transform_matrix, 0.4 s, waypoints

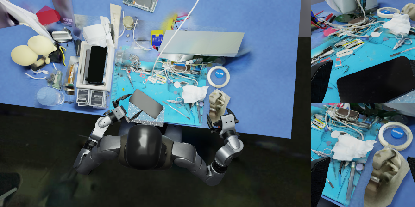R 165 -278 185, 76 33 -57, 36 -93 -6, 82. L 175 72 97, 61 -76 -21, -78 -62 -2, 82. Camera 134 -21 1409, 4 0 -100, 9 -100 0
right matrix: 0.550 0.356 0.755 0.165 0.157 -0.932 0.325 -0.278 0.820 -0.060 -0.569 0.185; gripper: 0.082
left matrix: 0.115 -0.785 0.609 0.175 -0.180 -0.619 -0.764 0.072 0.977 -0.022 -0.213 0.097; gripper: 0.082

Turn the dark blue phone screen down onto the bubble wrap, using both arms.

left matrix: -0.039 -0.980 0.193 0.157 -0.364 -0.166 -0.917 0.043 0.931 -0.106 -0.350 0.090
